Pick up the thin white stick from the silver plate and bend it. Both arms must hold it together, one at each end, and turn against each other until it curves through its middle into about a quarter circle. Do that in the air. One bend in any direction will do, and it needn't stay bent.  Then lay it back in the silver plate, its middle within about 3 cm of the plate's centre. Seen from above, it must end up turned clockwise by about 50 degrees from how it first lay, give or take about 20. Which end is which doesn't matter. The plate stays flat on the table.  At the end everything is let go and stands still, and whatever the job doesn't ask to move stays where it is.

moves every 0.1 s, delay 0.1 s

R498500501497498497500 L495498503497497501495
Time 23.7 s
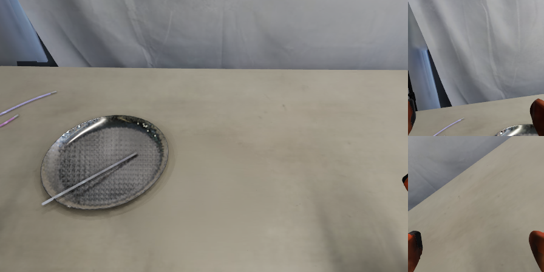C545 R577576302504532595582554479100 L424553305499485599598518503100

R495500501495495493500 L490496506493495501495
R491499502491491488491 L486497510487493503492
R489496503489489485491 L484499513483492504494
R487495504488487484491 L488505515480494505491
R486495505488486483495 L492509516478497506494
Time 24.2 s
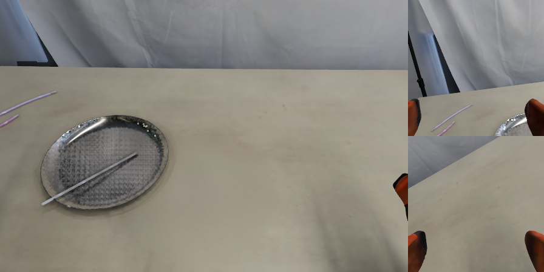C545 R574576303499542591589542482091 L420553308493499600598520507089

R485496506488485483493 L496513517478499506492
R485496507488484483495 L499515517478501506494
R485495508489484484493 L502517516479503505491
R485495508490483484495 L504518516479505504494
R483495509490482485493 L507520515479507503492
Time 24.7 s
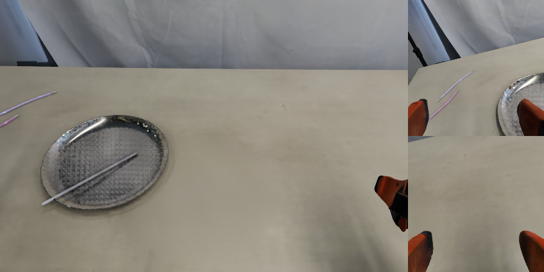C545 R568575305492557581598519497080 L420559314491529595595531500075

R482495510490481486495 L508520515479509503494
R481495512491480487493 L509521514479510503492
R480495513491480487495 L511522514480511503494
R479496513492479488493 L512523513481511502492
R479496514492480488494 L511523513481511502494
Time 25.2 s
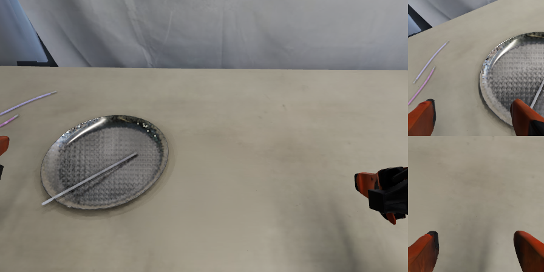C545 R560574309483571569597501522069 L424569320500556583592533478062

R477497514493478489492 L511524512481511501492
R476497515493478490495 L512525511482512501494
R474498516494477490493 L513527510482512500492
R473498516494477491495 L513527509482512500494
R472499517495477492493 L513528508482512499492
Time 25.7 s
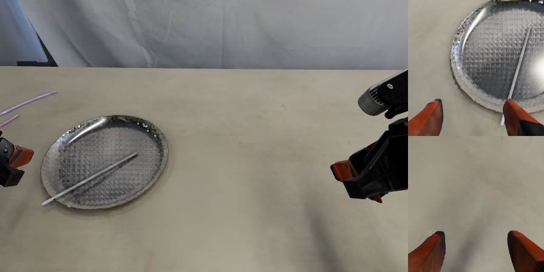C545 R551573314476580555586491551057 L428580324510576564585526455049

R472499518495476493495 L513529507482513498494
R472500517496477494493 L513528505484513497492
R475501515497480495495 L512525504486511497494
R478501512497483496500 L509521503488509497500
R486500508498489497500 L506512502493505498500
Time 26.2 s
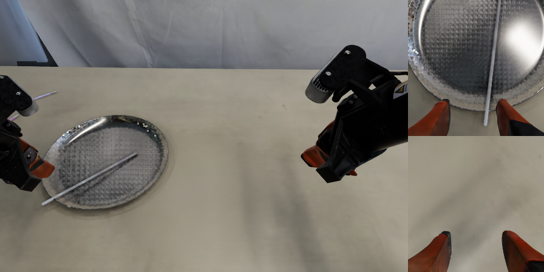C545 R540574321469586540566489574047 L433592326521589541576511436038

R488500506499491498495 L505510501494504498494
R489501506499492499495 L505509501495504498494
R489501506499492499500 L505510501494504498500
R489500506499492499500 L505509500495504498500
R490500506499493499500 L505508500495504498500
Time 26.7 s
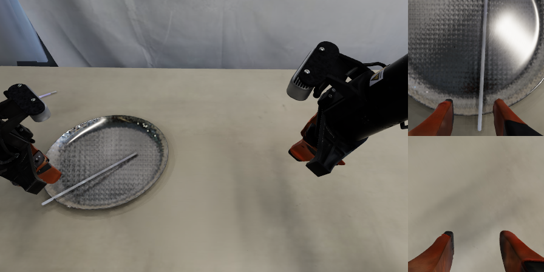C545 R536575324467588535556488582043 L435597326524592532572505431032

R490500506499493499500 L505508500495504498500
R490500505499493499500 L505508501495503498500
R492500504499495500500 L504505501496502498500
R495500502499497500500 L503503500497501498500
R496500501 L503501500
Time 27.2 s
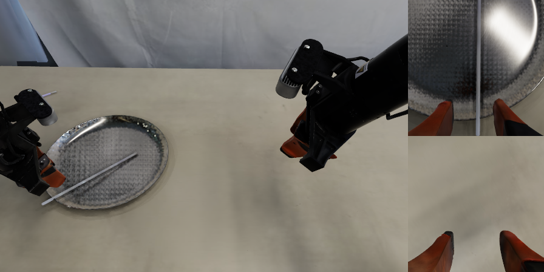C545 R533575325465588532549488586043 L435600326526593526570501428032

R497499501 L502500500
R497499501 L502499501
R498499501 L502499501
hold
hold
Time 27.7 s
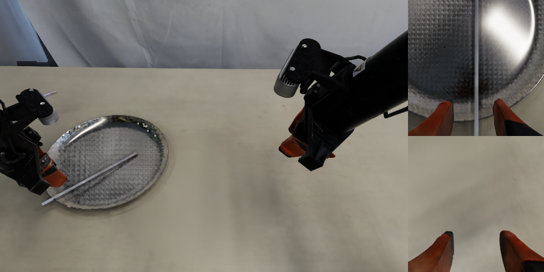C545 R533575325465588531549489587043 L436600327527593525569499428032

hold
hold
hold
L498507498501500500489
L497513495501500500489
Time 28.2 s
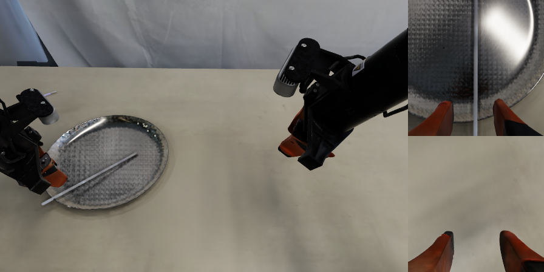C545 R532575325465588531548489587043 L436600327528593525569499428029

L497521494500500500494
L497525495
L497524497
L498516498
L498513499
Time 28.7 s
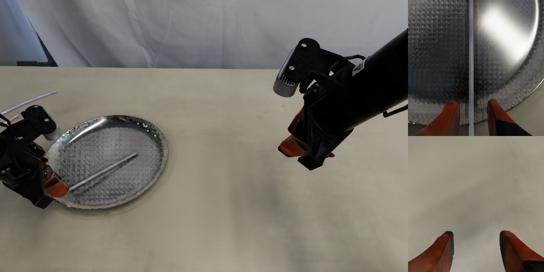C545 R532575325465588531548489587043 L436607325529593524569497427021

L498512498
L498513498
L498512498
L498512498
L498511498
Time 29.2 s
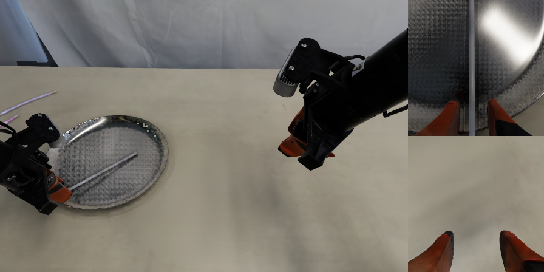C545 R532575325465588531548489587043 L436611325529593525569498427021

L498511497
L498508497
L498506497
L499504497
L499503497
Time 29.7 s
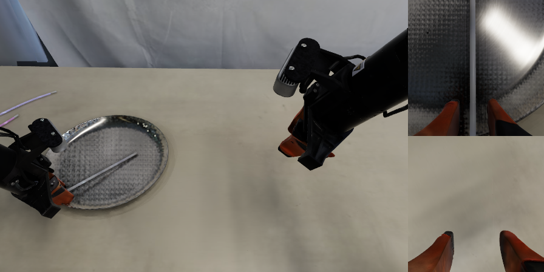C545 R532575325465588531548489587043 L436614325529592525569498428021

L499503497
L499503497
L499502497
L499502497
L500502497
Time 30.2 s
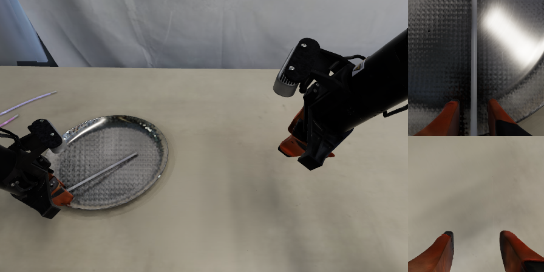C545 R532575325465588531548489587043 L435614325528593525569499428021

L500501498
L500501498
L500501498
L500501498
L500501498
L500501498
L500501498
hold
L500501498500500500479
L500501498500500500479
L500500500500500500492
hold
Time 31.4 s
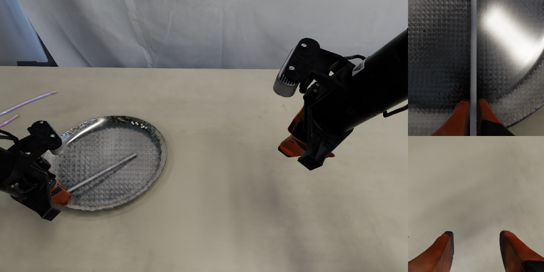C545 R532575325465588531548489587043 L435614324528593525570498428004

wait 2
R494502504500495500500 L501494501
R487504507500491500500 L502489502
R479506511501485500500 L505480504500503500497
R473508512501481500500 L508471507501506500497
R470509514501479501500 L516463511502513499497
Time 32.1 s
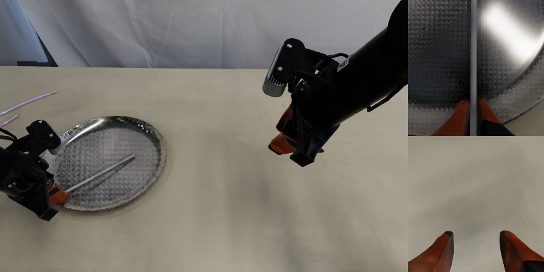C545 R528577328462588527538489592043 L435613324527593523569498427004

R469509514501478501500 L523459513502518499497
R470509514501478501500 L530460513502521498497
R471508513501478500500 L534462513502522498497
R480506508500484500500 L526471510502515499497
R481505507500486500500 L528475510501515499497
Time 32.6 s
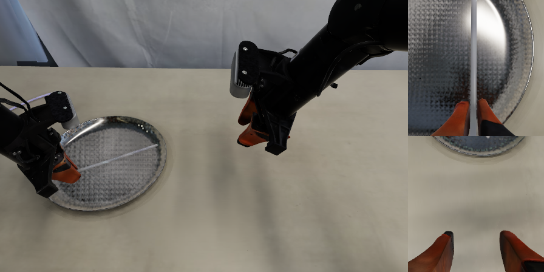C545 R515581335454587516510487599043 L444600327534593516549498413004

R482505506500486500500 L530478510501515499497
R482506507500486500500 L532478510501514499497
R488504504500491500500 L522484507501509499497
R490503502500492500500 L519487506500507499497
R491502502499493500500 L519488507500506499497
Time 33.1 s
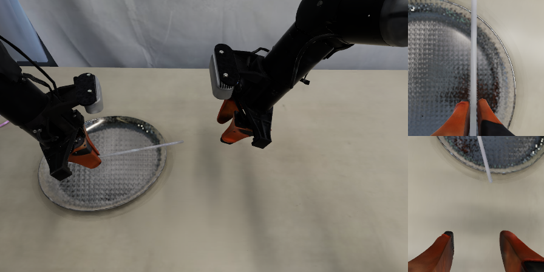C545 R508583338452587508493487599043 L454595330536593510532498405004

R491502502499493501500 L520488507500506499497
R492502502499494501500 L518489506501505499497
R494502501500495500500 L515489506501504499497
R495501501500495500500 L513490506501504499497
R495501500500496500500 L512490506501504499497
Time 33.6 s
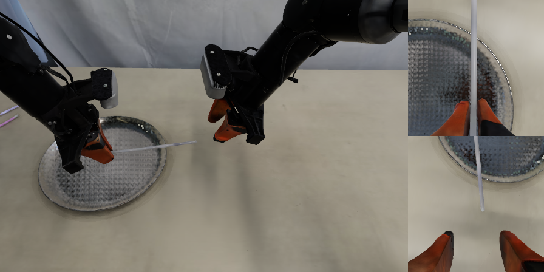C545 R505584340451587504485487598043 L459593332537593507525498403004

R496502500499496500500 L512490505501504499497
R495501500499496500500 L513490505501504499497
R497501500499497500500 L511491504501503499497
R498500499 L508492503
L505492503
